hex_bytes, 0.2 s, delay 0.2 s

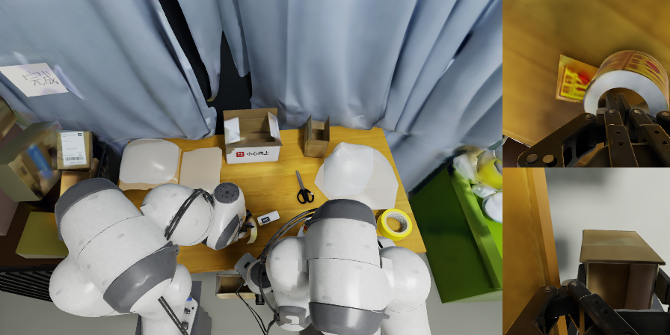R 23 1159 194, -2 100 9, 2 9 -100, 66. L -55 1071 372, 4 100 5, 82 -6 57, 7. Camera 1127, 0 86 51, 100 0 0

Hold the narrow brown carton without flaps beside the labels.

8008008008008008003E784C83485F8617F87FEEB9
